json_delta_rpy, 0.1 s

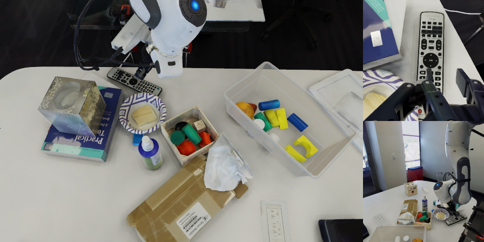R 327 -63 86, -23 -46 -86, -90 43 1, 37. Camera 810 64 687, -45 0 -89, 1 100 0

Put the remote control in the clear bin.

{"arm": {"position": {"x": 0.3, "y": -0.4, "z": 0.3}, "rotation": {"roll": 0.0, "pitch": 0.0, "yaw": -0.2}, "grip": 0.41}}
